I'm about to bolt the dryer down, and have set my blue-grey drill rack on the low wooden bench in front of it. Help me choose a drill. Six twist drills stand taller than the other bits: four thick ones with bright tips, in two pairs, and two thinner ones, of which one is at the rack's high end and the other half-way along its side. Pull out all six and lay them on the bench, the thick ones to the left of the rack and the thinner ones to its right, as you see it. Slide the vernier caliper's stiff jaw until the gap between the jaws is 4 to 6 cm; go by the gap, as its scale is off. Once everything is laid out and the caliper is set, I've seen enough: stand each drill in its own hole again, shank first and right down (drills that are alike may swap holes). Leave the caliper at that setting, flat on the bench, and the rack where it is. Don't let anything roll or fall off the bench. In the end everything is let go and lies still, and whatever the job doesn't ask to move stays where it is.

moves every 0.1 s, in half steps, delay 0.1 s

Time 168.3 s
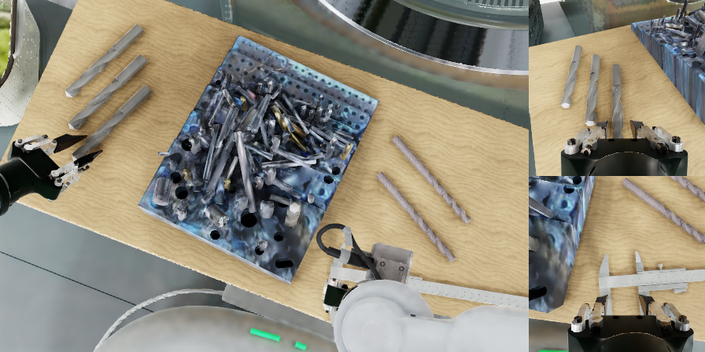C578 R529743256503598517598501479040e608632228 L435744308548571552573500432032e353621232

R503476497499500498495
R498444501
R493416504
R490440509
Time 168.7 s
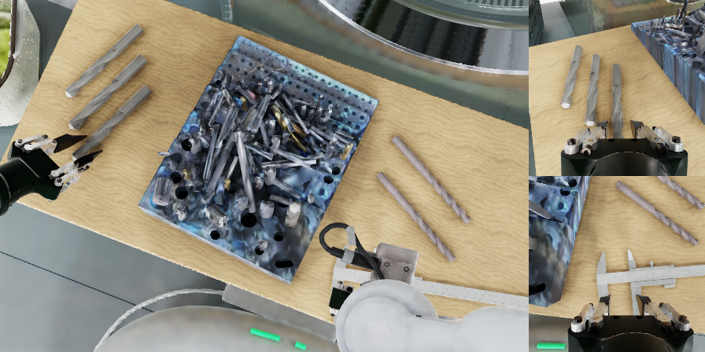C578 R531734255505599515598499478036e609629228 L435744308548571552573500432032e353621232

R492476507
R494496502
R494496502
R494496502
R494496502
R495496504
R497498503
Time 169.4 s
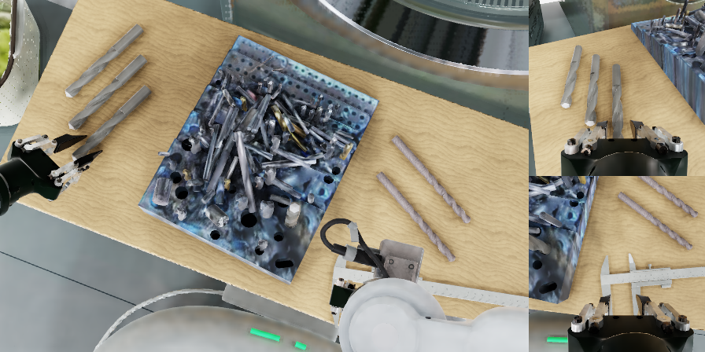C578 R530732255504599517598500478036e610626227 L435744308548571552573500432032e353621232

hold
hold
hold
R500520500500498500484
R503536501500496500484
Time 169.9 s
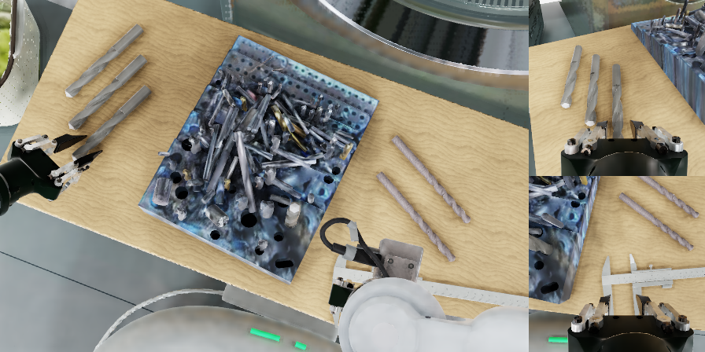C578 R529732256503598518598501479031e610626227 L435744308548571552573500432032e353621232

R505534494498498501488
R505528496498498501500
R503530497
R505530496497498499500
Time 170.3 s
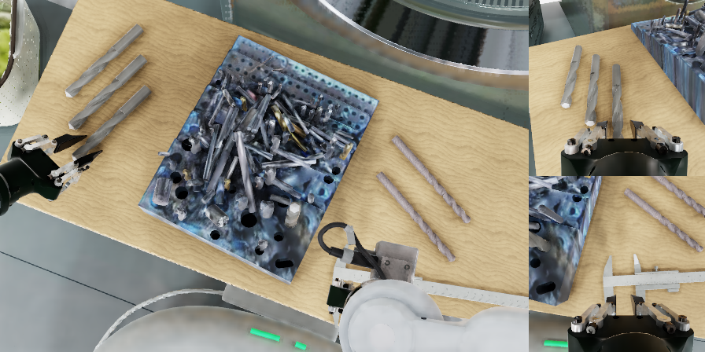C578 R529738256502598517598501482020e609629227 L435744308548571552573500432032e353621232

R503524497
R504516499
R503516497500498500500
R501518497
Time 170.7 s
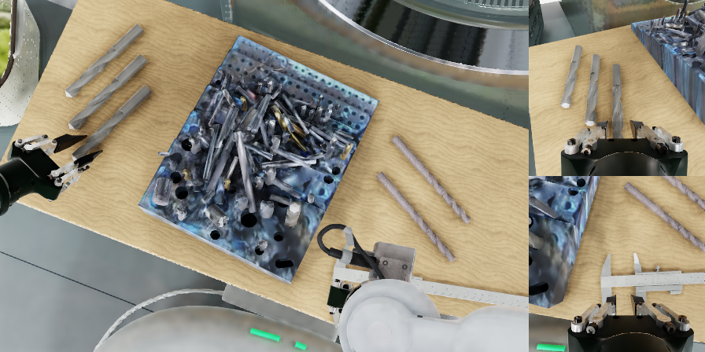C578 R529741256502598518599501484020e609630228 L435744308548571552573500432032e353621232

R505520494497498499500
R503518497
R502514499
R501510497
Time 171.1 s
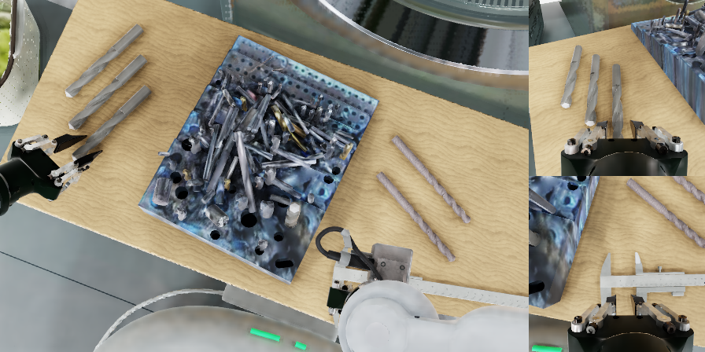C578 R530744256502599517599501485020e608631228 L435744308548571552573500432032e353621232

R501506497
R501504497
R501504497
R503504497
R502502499
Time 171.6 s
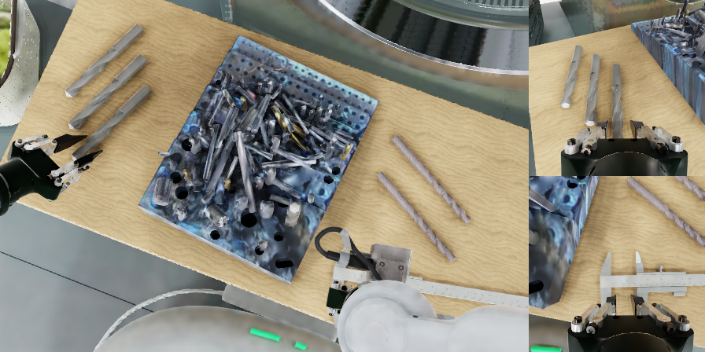C578 R530744256502599517599500485020e608632228 L435744308548571552573500432032e353621232

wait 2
R502500499500500500509
R502502499500500500509
R502502499500498500515
R502502499501498502512
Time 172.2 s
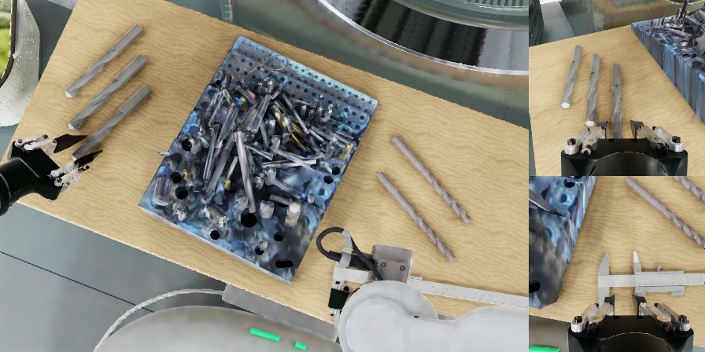C578 R530744256503599517599500485028e608632228 L435744308548571552573500432032e353621232

R505502496501500502515
R500500500500500500510
R500500500500500500507
hold
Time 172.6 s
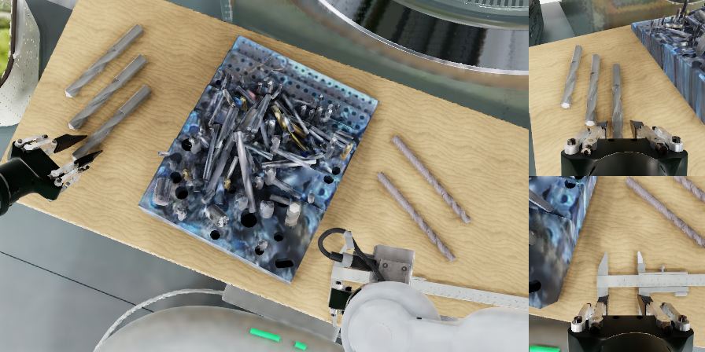C578 R530744256502599517599501485042e609631227 L435744308548571552573500432032e353621232

hold
hold
hold
R500498500500500500492
R500498500500500500492
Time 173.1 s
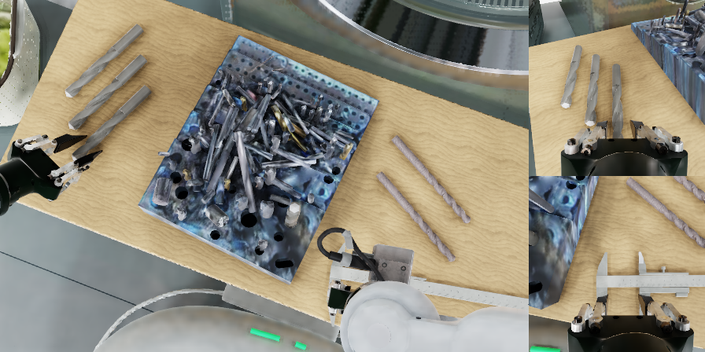C578 R530744256502598517599501485041e609631227 L435744308548571552573500432032e353621232

R500484500500500500492
R500472500
R499442503
R499418503
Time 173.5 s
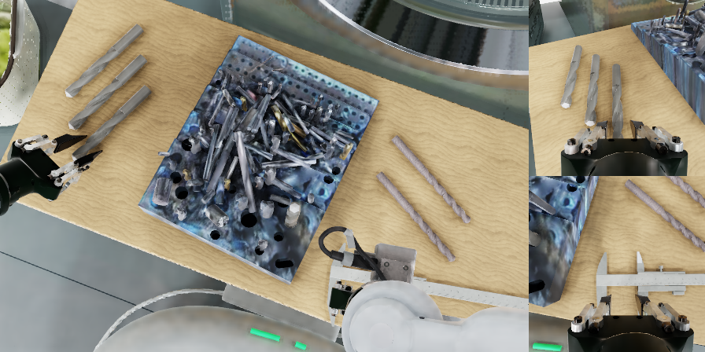C578 R530739255502599516599500484033e610629227 L435744308548571552573500432032e353621232

R495440506
R495478506
hold
hold
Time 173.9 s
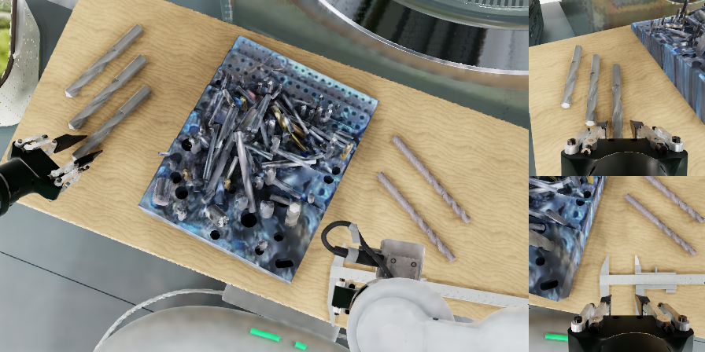C578 R530732256502598517599501485033e611625226 L435744308548571552573500432032e353621230

hold
L497480499506514505500
L496460495512528511500
L501438496514528510500
L512428490511526509500
L513440490511520507500
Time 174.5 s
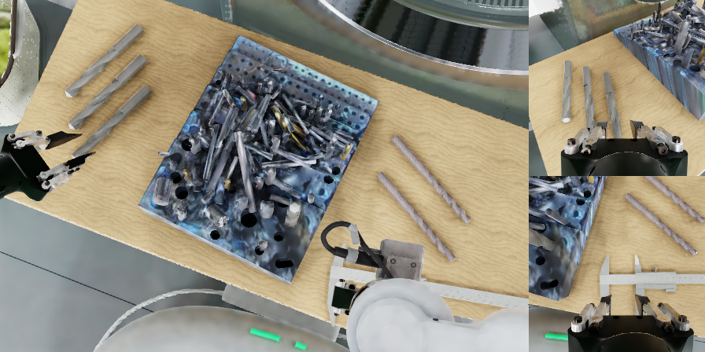C578 R530732256502599517599501485033e611625226 L435734306553571547557511419032e351620220

L527446487510520505500
L539448477509524508500
L540448481510522505500
L542448479510522505500e501506468
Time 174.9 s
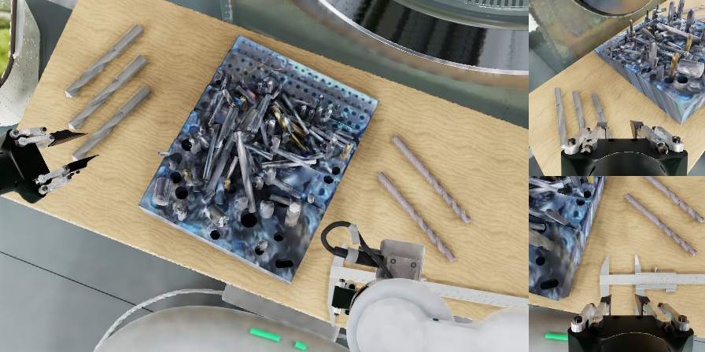C578 R530732256502598517599501485033e611625226 L441724303556570543543520412032e351620212

L542448474511524507500e501508468
L544446480512522505500
L544448480513526507500
L545446476516532510500
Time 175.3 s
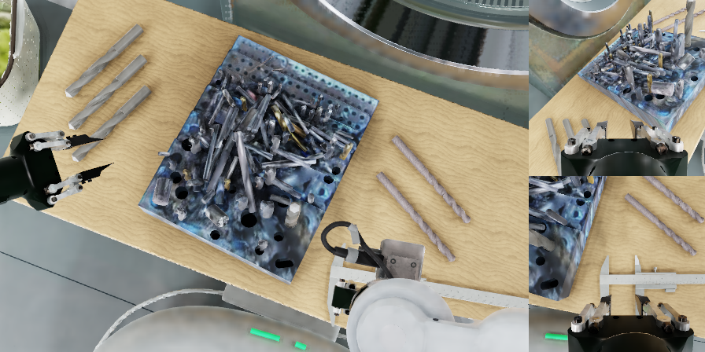C578 R530732256502598517599501485033e611625226 L449715298559571539526528408032e351620208

L529466485539554524500
L511488495561574535500
L499500498564578539500
L500498500564578539500e501508496
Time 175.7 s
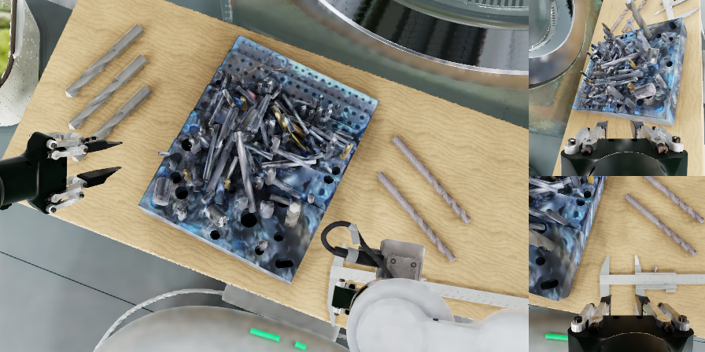C578 R530732256502598517599501485033e611625226 L452710296561570536473561426032e351619208

L499500503567576540500e500514492
L499500503566576538500
R514500510508488500493 L503500497564578539500
R529502520516476499493 L500500500565576540500
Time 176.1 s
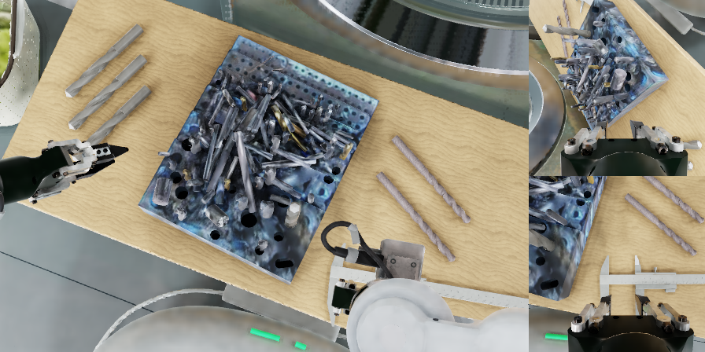C578 R530731258501598521599502489031e612624223 L452710297561571536427568492032e351620207

R543506518518472498495 L500498500567578540500
R549508516518472498500 L503498497566578538500e501506496
R557508520516476499500 L527492485544558526500e499510504
R562510523515478502500 L552484471521538512500
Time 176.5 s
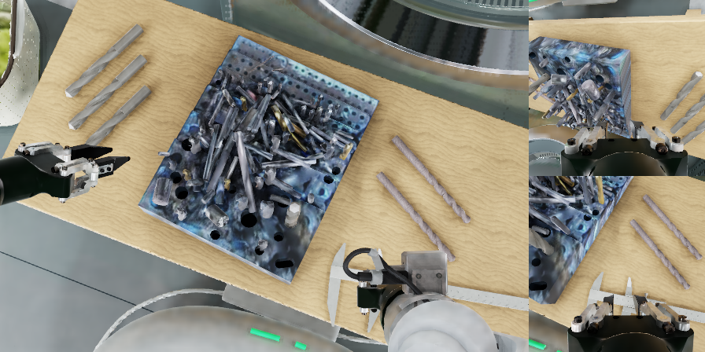C578 R538732263495594535599501511027e618621212 L453710296561571535425537555032e351619208

R549508516511486501500 L551482476509522503500
R550510512508490500500 L548480479509518503500
R544508520511484501500 L555478474512522505500
R553510521511486501500 L564476470512524505500
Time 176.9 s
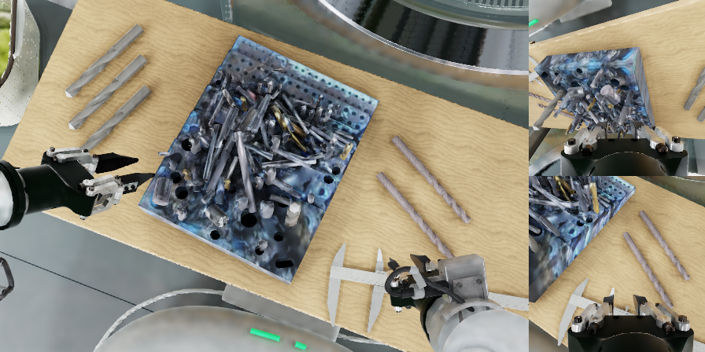C578 R545732268488590542597501524027e623619199 L464706291564571530434530569032e351620213

R553510521511486503500 L562476470512522505500
R555510521511484503500 L566474469512524505500
R557510522511484503500 L564476470512524505500
R555510523511484503500 L563476472514524504500
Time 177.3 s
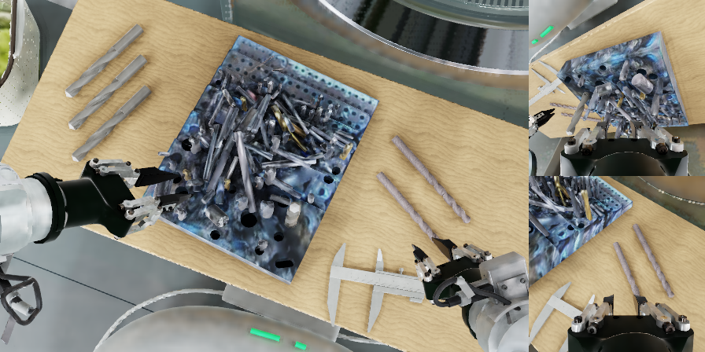C578 R553733273479585549593501538027e626618188 L477702284566571525445522581032e352621223

R557510522511486503500 L564476470514524504500
R555510523509486503500 L562476470514522504500
R548510521510486505500 L558490478512522505500
R541508517509486503500e502508474 L552502484511520503500
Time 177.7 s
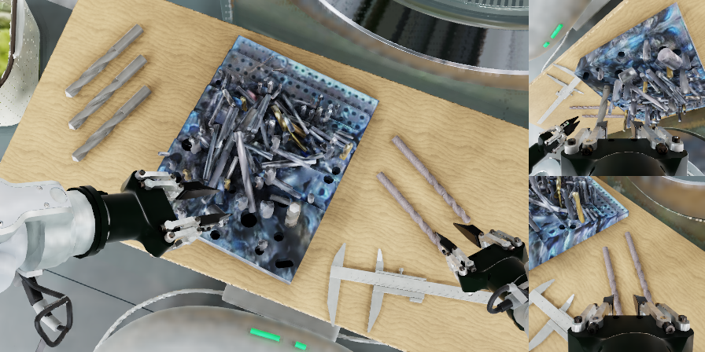C578 R561733278469579553587501550027e626617180 L489698278567571521459513590032e354621236

R537508510507490502500e502510479 L541508491509516501500
R528506510506492505500 L529512493505512503500
R521506506505494503500 L518510498505508503500
R520508504504494501500 L511514503507510502500
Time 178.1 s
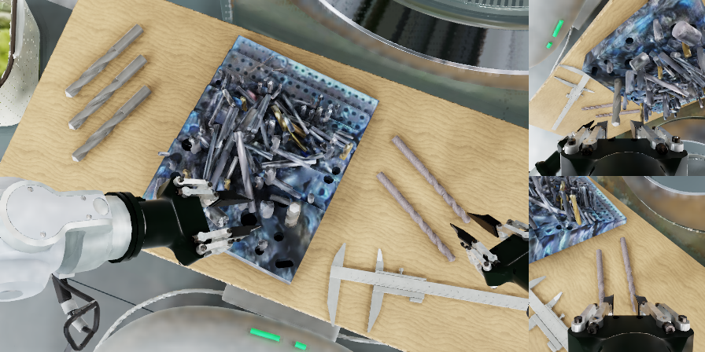C578 R566733281463575554583500556027e626618178 L497699276568571518468507594032e359621248

R515510500503492503500 L508516504507512502500
R520510502503492503500 L508518504505510503500
R517510501503492501500 L508516504505508503500
R515508502503494501500 L505516503504508501500
